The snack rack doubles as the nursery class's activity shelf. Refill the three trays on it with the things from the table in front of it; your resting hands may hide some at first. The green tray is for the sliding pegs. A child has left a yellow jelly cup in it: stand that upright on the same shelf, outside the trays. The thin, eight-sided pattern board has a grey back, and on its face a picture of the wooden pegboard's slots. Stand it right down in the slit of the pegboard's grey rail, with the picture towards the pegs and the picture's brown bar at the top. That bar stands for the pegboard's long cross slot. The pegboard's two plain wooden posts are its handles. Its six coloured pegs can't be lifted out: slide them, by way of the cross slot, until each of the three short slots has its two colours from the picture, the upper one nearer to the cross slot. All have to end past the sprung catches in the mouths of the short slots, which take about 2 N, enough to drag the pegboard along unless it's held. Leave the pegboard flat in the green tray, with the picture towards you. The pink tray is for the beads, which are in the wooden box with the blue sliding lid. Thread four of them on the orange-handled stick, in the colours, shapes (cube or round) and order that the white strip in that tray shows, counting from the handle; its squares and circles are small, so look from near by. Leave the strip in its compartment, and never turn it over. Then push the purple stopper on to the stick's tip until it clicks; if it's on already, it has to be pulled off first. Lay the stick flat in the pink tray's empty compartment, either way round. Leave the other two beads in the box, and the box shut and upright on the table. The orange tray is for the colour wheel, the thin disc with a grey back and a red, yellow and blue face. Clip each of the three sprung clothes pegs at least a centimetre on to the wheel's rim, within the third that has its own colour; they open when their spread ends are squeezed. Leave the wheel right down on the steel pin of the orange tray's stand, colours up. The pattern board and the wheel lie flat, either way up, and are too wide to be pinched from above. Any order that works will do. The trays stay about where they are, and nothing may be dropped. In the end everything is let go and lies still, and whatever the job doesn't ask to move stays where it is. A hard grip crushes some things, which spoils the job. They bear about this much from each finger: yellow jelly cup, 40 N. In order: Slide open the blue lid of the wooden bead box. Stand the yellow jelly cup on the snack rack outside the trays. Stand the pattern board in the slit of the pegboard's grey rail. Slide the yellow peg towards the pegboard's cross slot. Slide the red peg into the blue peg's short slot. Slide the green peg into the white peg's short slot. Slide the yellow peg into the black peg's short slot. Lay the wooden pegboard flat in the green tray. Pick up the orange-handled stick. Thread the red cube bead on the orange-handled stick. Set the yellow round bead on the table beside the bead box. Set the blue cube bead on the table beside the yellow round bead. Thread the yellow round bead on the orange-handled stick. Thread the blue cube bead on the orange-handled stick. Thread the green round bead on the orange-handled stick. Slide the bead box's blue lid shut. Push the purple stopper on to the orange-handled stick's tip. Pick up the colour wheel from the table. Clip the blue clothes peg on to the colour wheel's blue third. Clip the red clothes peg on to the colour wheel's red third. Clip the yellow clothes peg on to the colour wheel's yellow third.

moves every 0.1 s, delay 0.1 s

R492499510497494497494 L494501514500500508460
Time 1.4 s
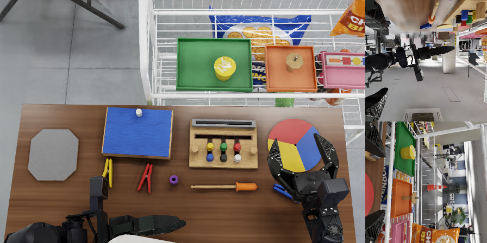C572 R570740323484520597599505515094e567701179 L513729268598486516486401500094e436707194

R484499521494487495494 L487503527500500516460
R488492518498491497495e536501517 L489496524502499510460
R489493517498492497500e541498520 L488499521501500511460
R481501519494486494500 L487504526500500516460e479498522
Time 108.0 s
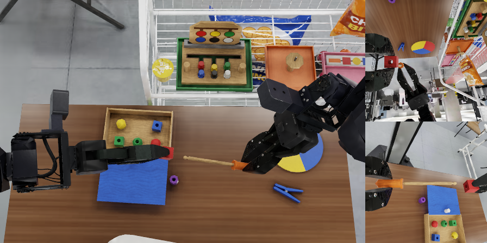C572 R538720294444575465490535593016e623654251 L499703298591539517540409493021e379656233

L507498496500501497490
L504499497
L502500499
hold
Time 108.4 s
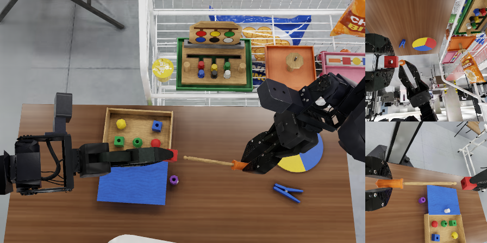C572 R538720294444575465490535593016e623654251 L501703297592536516537408493021e380657234

hold
L506501500
L510503500
L509503499500500499490
L508503499
L508503499
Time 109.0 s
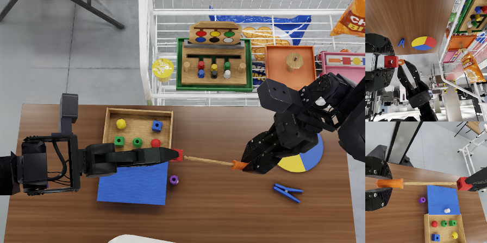C572 R538720294444575465490535593016e623654251 L504704297592535516537407493021e381659235

L506502499
L505502499
L507502499
L506502499
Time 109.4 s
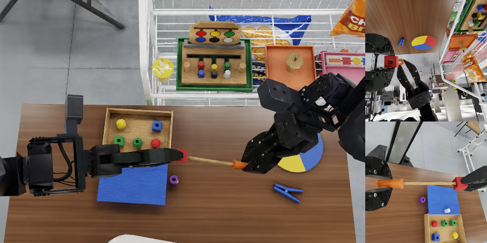C572 R538720294444575465490535593016e623654251 L506705297592535516537407493021e381660235

L503500499
hold
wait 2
L511504499
L522509499
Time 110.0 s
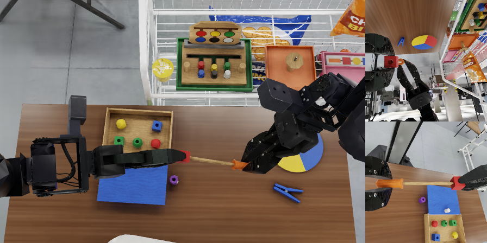C572 R538720294444575466490535593016e623654251 L508705297592535516537407493021e382661236

L527510498
L527510498
L515506498500500500516
L504501498500500500516
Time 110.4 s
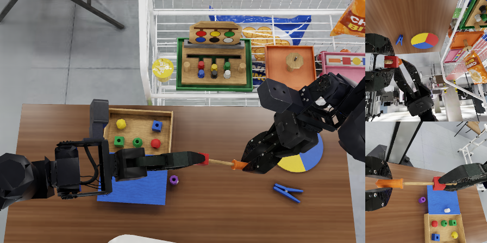C572 R538720294444575466490535593016e623654251 L517709296592535516537407493022e387667240

L499500500500500500513
L497500500500500500506
L484495498500500501500
L471489496500501503500
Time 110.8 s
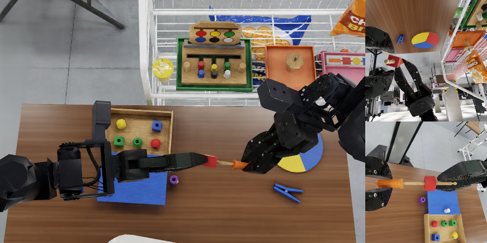C572 R538720294444575465490535593016e623654251 L517709295592535516537407493035e386667240

L473489499
L487494507502503508500
L497499510503507514500
L505496517505508515500
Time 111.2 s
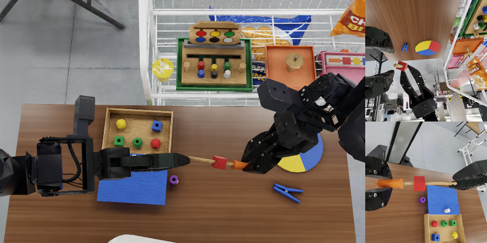C572 R538720294444575465490535593016e623654251 L509708295589545512546412491035e384661239

L510497518504508516500
L511499516504508515500
L510500516505509514500e525502535
L504505516505510515500e525499533
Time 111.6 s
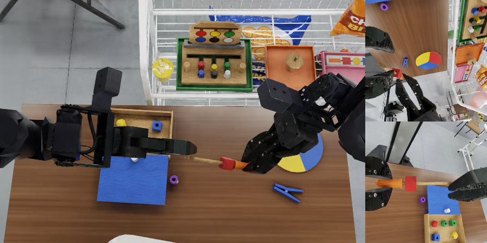C572 R538720294444575465490535593016e623654251 L511709302576564506564426479035e392661253

L501505516506511513500
L493509517506511512500
L488512517507512513500
L484514517507513512500
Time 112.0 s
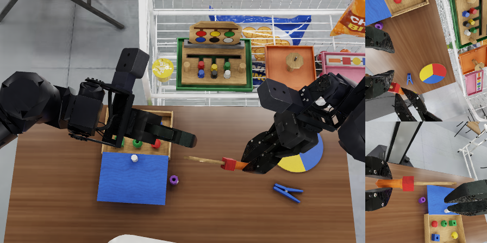C572 R538720294444575465490535593016e623654251 L510713307563578501572442462035e402659264

L482515516507513511500
L478517516507513510500
L477517514507514509500
L474517515508514509500
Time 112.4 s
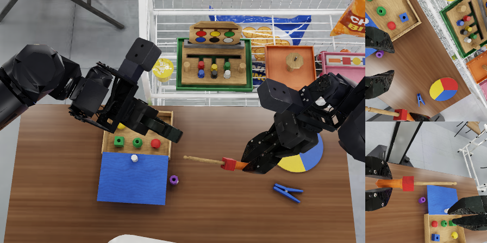C572 R538720294444575465490535593016e623654251 L501721313550587498570458442035e408655271

L474517514508514508500
L485509509505508505500
L484510508504508505500e498487503
L477516509505512506500e496482503
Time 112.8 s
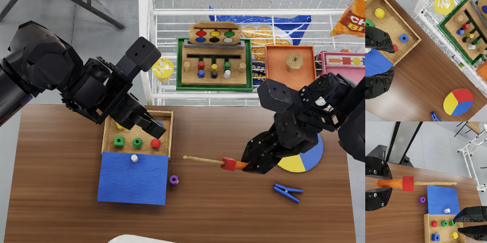C572 R538720294444575465490535593016e623654251 L493728318541591498562470428035e411654273

L477512510505508506500
L478512509505509506500
L475516510506512507500
L479512508505508506500
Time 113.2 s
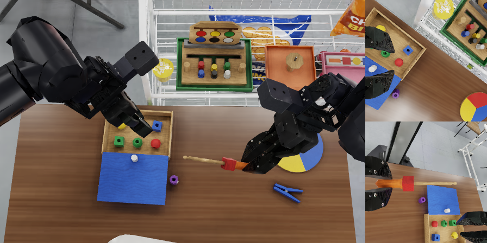C572 R538720294444575465490535593016e623654251 L484734322534594499552481417035e410649274

L480512507505508505500e495487500
L479513509505510505500e495487499
L475514508504509507500
L487507504502505504500
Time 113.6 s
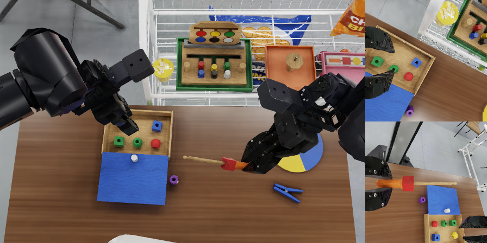C572 R538720294444575465490535593016e623654251 L476739325527596502541491409035e408645273

L490505503502504502500
L490505505503504502500
L487507504502504503500
L491505503502504502500
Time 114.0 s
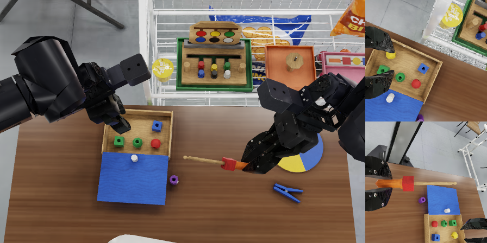C572 R538720294444575465490535593016e623654251 L472742327523597504535495407035e407645273

L492504503502503502500
L492504502501502502500
L493504502501502502500
L493503503501502501500
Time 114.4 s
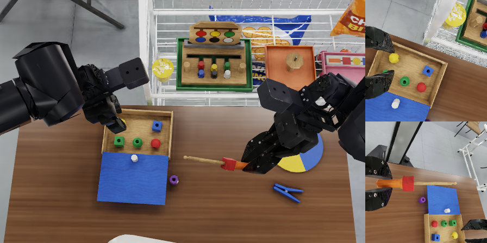C572 R538720294444575465490535593016e623654251 L469744328521598505531498405035e407644273

L494502503501502501500
L495501502
L497500501
hold
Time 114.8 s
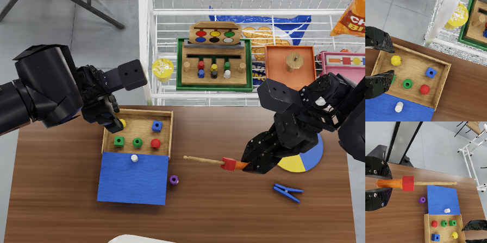C572 R538720294444575465490535593016e623654251 L468745329520598506529500404035e407644273

hold
L498510501
L497520502500498500500
L498532499
L501536498
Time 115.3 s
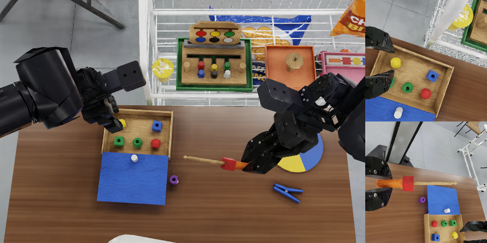C572 R538720294444575465490535593016e623654251 L467750330520598507530500405035e407646273

L500525496
L500511497
L500504501
L500502501500500500465
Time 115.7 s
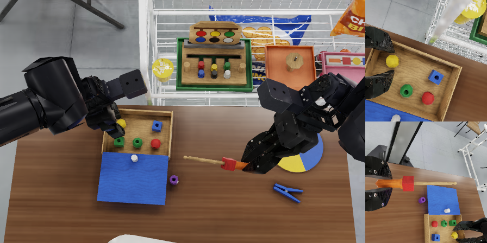C572 R538720294444575465490535593016e623654251 L467758329520598506531500405035e409651273

L500501500500500500465
L501501499500500500474
L501501499500500500478
L501500499500500500478
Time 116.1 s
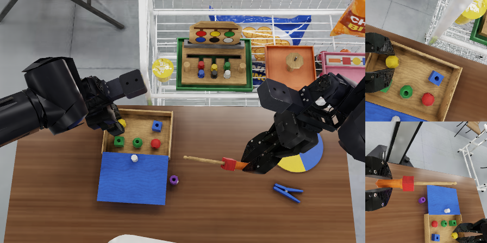C572 R538720294444575465490535593016e622655252 L467759329520598506531500405023e409650273

L501500499500500500478
R490506508497504496490 L501486499500501500490
R479513517495508493490 L501471500
R477512519496507494490 L500466504501501501490
R480512521496508494490 L502469504502507502490
R478513523495509493490 L504472502503512502490e496485500
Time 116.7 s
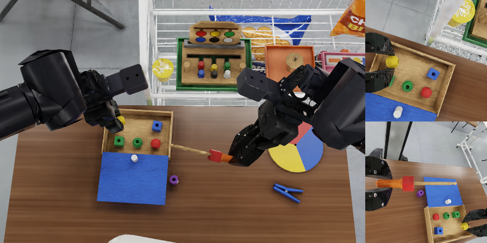C572 R530724299447577465502542591016e614659261 L468749329519598505527500404023e408646273

R480512520496508494490 L502476503503511502490e496487499
R480512521496508493490 L503480502503511502490
R479514522495509492490 L504482502503513503490
R478511520496508494490 L503485501503512503490
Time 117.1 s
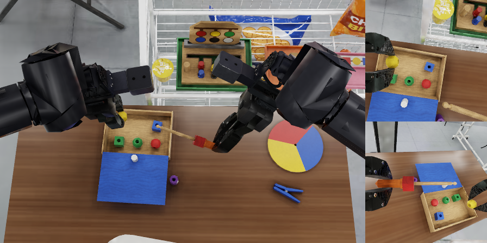C572 R522730308451580466517548586016e602662270 L470740328517598505510504401023e407640273

R490506512498505497490 L505483502504514503490
R499501505 L506480501504517504490
R502500503 L507478502504518504490
R502500502 L507480501503516504490
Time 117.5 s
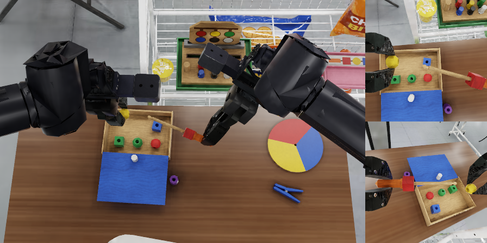C572 R517732311452581466524550583016e594663275 L472734328514599506487508401023e407634274

R501499502 L504487502503510503490
R501499502 L506492501502507502490
L508494498501505501490
L509495498501505501490
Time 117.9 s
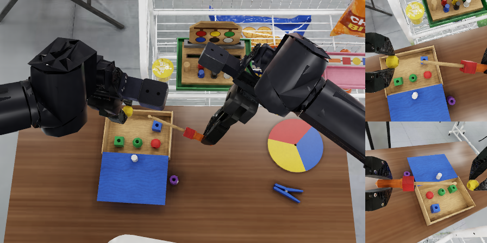C572 R517732312452581466524550583016e594663275 L475729328512599507473510404023e409629275

L507495499501504501490
L506496499501503501490
L506496499501503501490
L506496499501504501490
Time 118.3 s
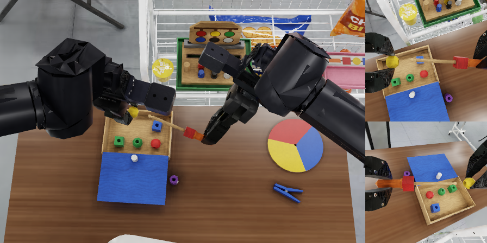C572 R518732312452581466524550583016e594662275 L478728327511599508468511406023e410628275

Re501494502 L505497500501503500490e500502500
Re501494502 L502498500e499503500
hold
hold
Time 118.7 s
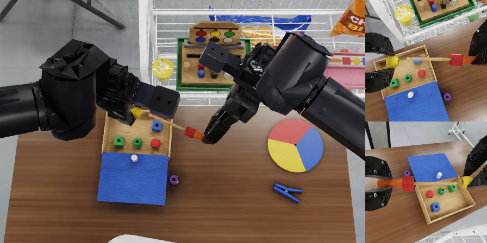C572 R518732312452581466524549584016e595661275 L480727326511599508464512407023e410628276

R499500498
R499500498
hold
hold
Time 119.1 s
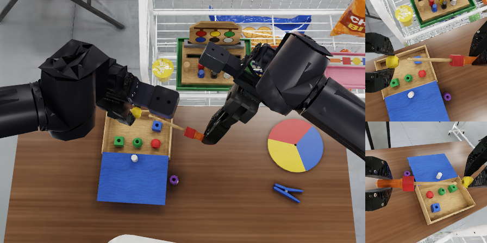C572 R518732312452581466524550583016e595661275 L480727326511599508465512407023e410628275

hold
hold
L506499501
L510499500
L512500499
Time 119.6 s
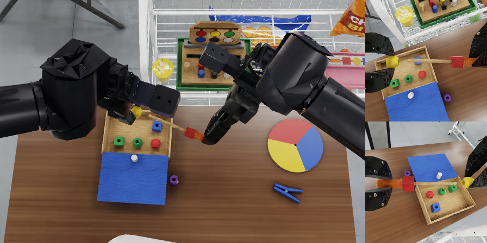C572 R518732312452581466524549583016e595661275 L480726327511599509465512407023e411628276

L508501499
L507501499
L507501498
L506501498
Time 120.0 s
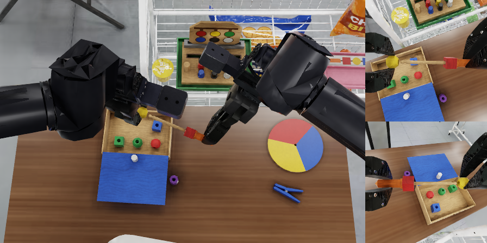C572 R518732312452581466524549583016e595661275 L483726326511599508465512407023e413628277

L507502498
L508502497
L507501497
L504501498
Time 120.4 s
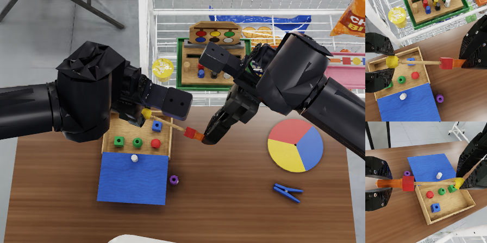C572 R518732312452581466524549583016e595661275 L485727326511599508465512407023e415629278

L502501499
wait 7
R507500487 L510501497
R514500474 L519503494
R511500474 L516502496
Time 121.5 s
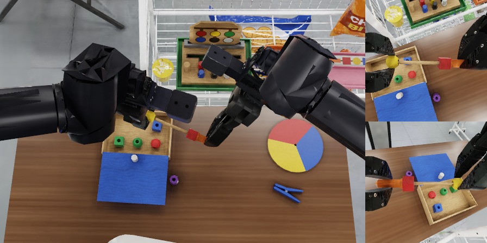C572 R520732309452582468525548584016e598661273 L489727323511599507465511407023e416629279

R508499470 L515501499
R511498465 L518501499
R509499470 L515501501
R501499481498498501490 L505499506502499500514
